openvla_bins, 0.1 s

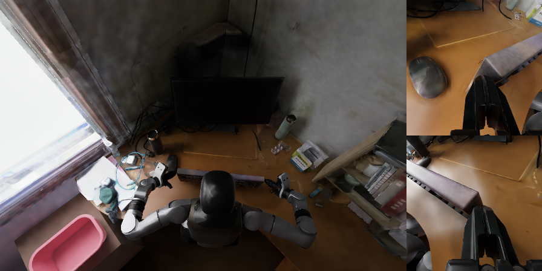R 310 223 1057, -60 -35 72, 80 -29 52, 0. L -140 184 1073, 67 -25 70, 72 42 -55, 0. Camera 1164, 2 -47 -88

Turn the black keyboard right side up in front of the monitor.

129 125 131 128 127 128 0 128 125 131 128 128 128 0
